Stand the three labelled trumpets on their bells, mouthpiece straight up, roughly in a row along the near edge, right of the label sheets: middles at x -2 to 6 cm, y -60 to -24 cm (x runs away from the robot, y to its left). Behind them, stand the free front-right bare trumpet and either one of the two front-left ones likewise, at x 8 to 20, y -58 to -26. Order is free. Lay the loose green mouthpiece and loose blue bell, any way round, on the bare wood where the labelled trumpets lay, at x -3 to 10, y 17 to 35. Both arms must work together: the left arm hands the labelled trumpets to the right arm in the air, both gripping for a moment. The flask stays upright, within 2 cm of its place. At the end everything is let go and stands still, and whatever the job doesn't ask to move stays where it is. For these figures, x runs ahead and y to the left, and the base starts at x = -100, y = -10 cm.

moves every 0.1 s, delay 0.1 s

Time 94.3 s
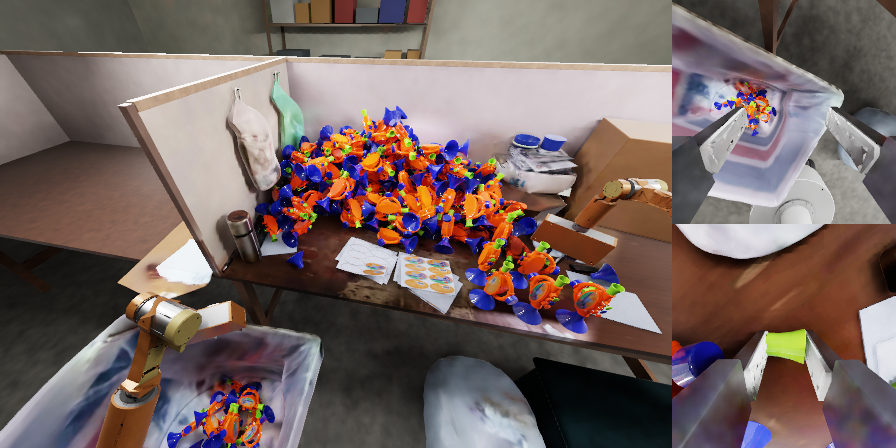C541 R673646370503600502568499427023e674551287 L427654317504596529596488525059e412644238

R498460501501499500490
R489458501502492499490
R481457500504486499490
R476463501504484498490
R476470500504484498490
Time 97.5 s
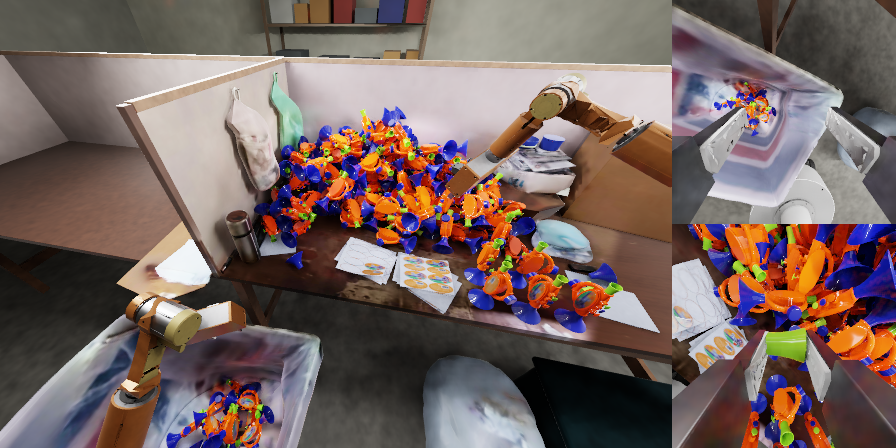C541 R570598391486589543575481564023e644553306 L428655319504596529596488525059e412645239

R359557491502479506490e407576517
R369557478500482508490e410577500
R384559467498485509490e416575485
R396557459496489510490e422571473
R415551458495492509490e433559467
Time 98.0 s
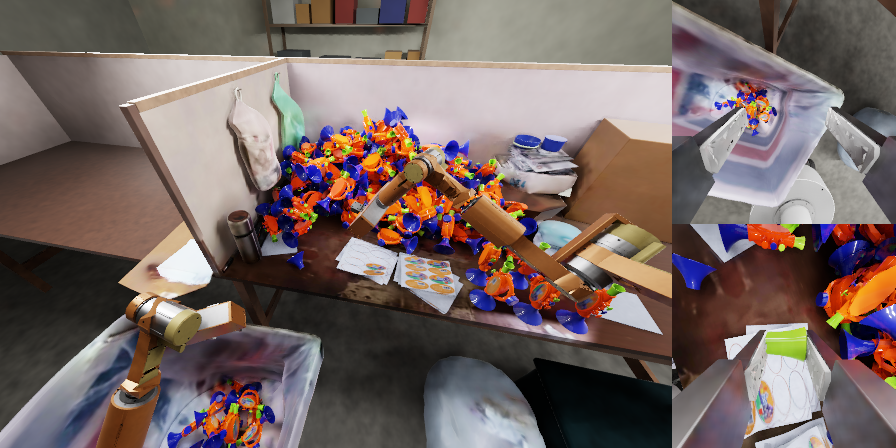C541 R504625379461585535554490584023e601587307 L427654317504596529596488525059e412644238

R436543462495494507490e447546467
R454533468495497505490e460532471
R474520479497498503490e477518482
R489507492e491507493
R498501499
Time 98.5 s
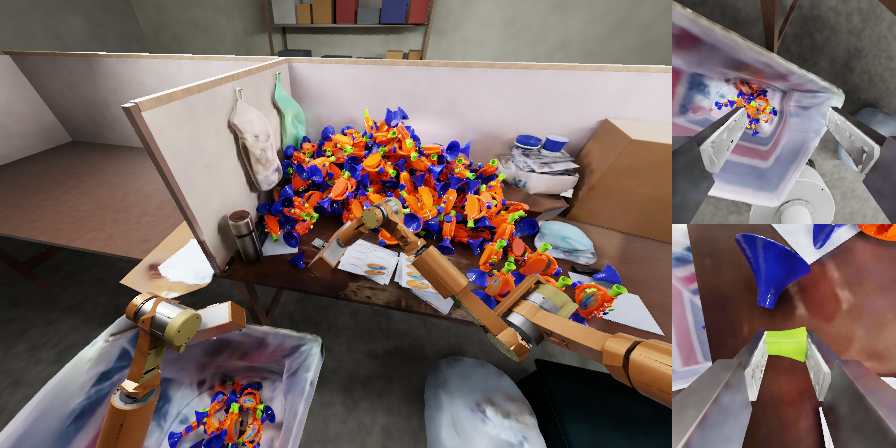C541 R484641366452584526549500587023e581605295 L427654317504596529596488525059e412644238

hold
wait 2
R501506500
R501512500
R501513500
R501512500
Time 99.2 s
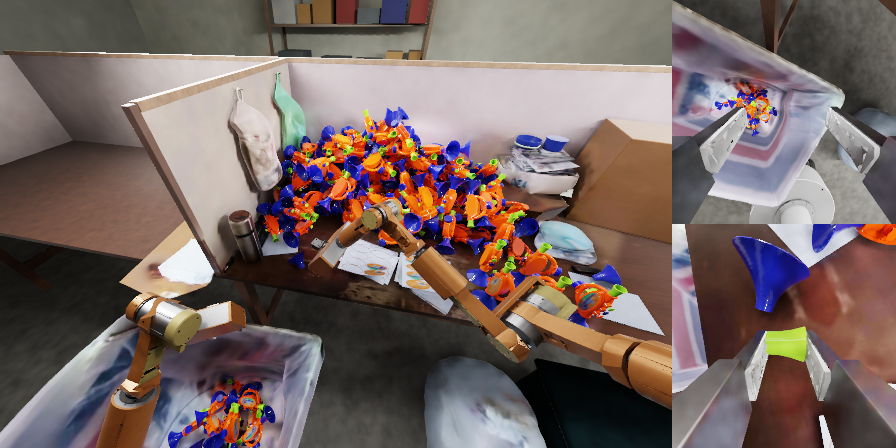C541 R484643367452583527549500587022e581606295 L427654317504596529596488525059e412644238

R500510499
R500508499
R500506500
R500503500500501500520
R501501500499501500521
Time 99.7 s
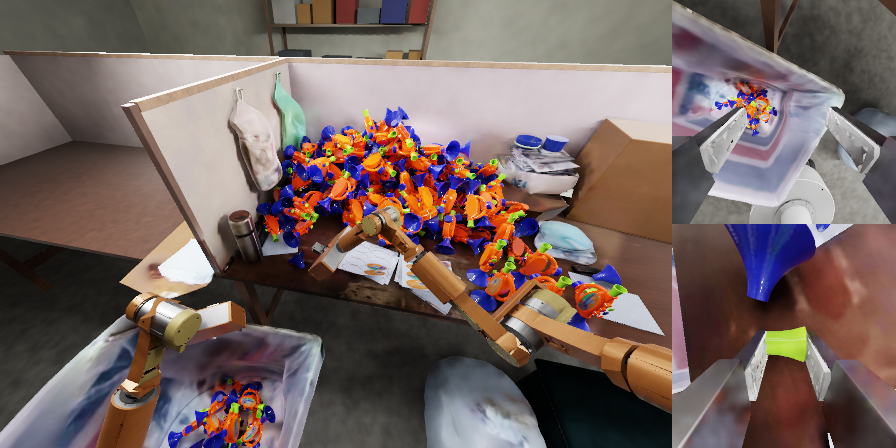C541 R484646367452583528549499587030e581607294 L427654317504596529596488525059e412644238

R501500500499500500512
hold
hold
hold
R504490497
R509481495
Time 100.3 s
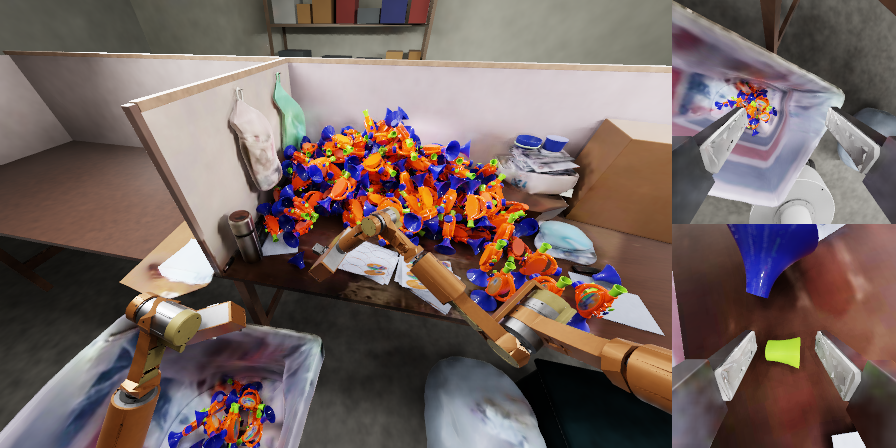C541 R485646365453584526549500587042e582607294 L427654317504596529596488525059e412644238

R512473494502504501500
R515466493503507503500
R515469493503509504500
R514471493504512505500
R513475493504511505500
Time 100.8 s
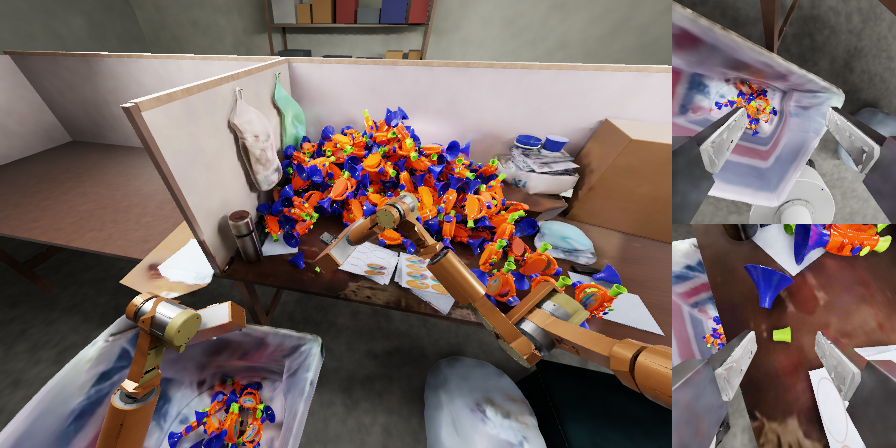C541 R491629362452579538561499579042e588609293 L427654317504596529596488525059e412644238

R511479494503509504500
R506489497501505502500
R501498500
hold
hold
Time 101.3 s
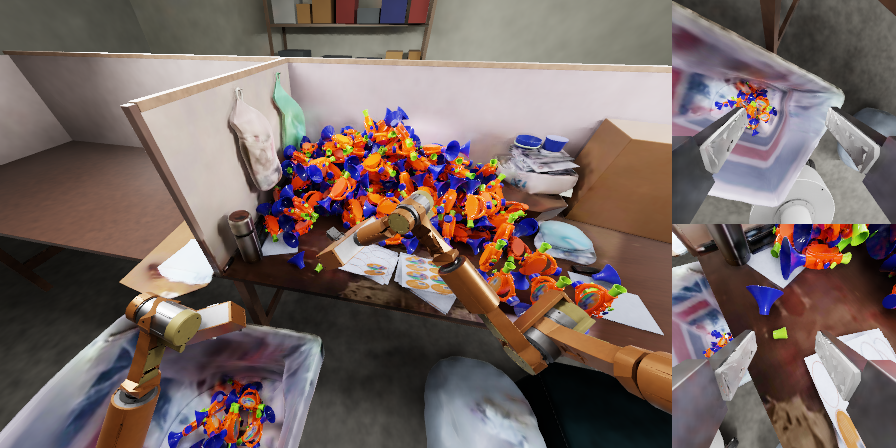C541 R494623361452576543567500574042e590612292 L427654317504596529596488525059e412644238

hold
hold
hold
hold
hold
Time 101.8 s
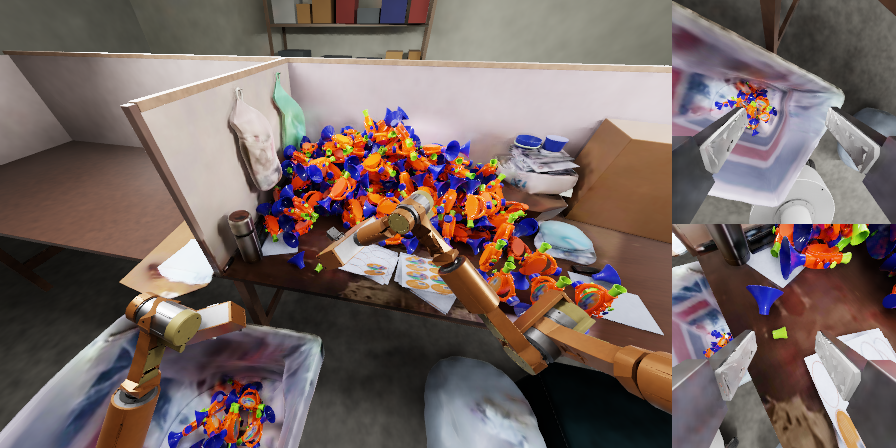C541 R494623361452576543567500574042e590612292 L427654317504596529596488525059e412644238

hold
hold
hold
hold
hold
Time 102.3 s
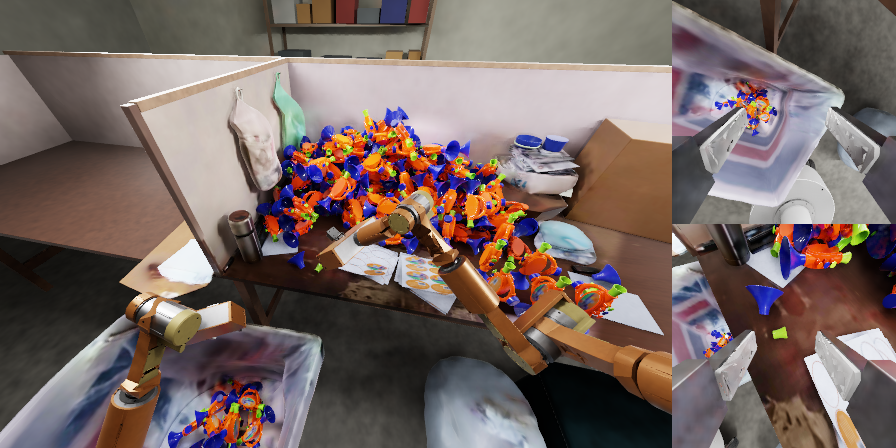C541 R494623361452576543567500574042e590612292 L427654317504596529596488525059e412644238

hold
hold
hold
hold
hold
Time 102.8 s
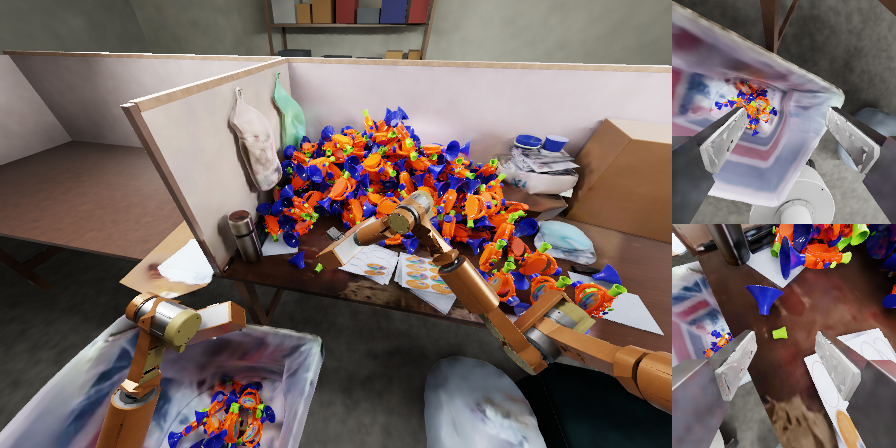C541 R494623361452576543567500574042e590612292 L427654317504596529596488525059e412644238

done
